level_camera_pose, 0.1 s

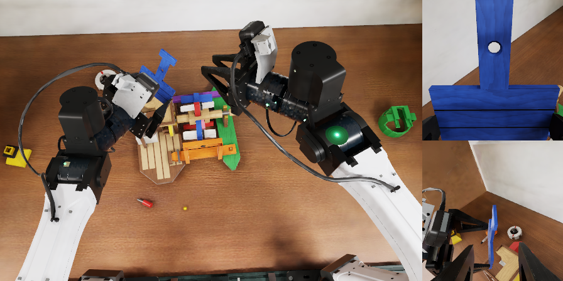R 5 507 340, -82 23 52, 57 25 78, 32. L -120 623 362, 49 35 80, 78 23 -58, 83. Camera 914, 0 93 37, 100 0 0
R501627335418523552557525578032 L470656340549535580578523442083

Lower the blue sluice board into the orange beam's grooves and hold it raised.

R501627335418523552557526578033 L475650340554528579575525439042
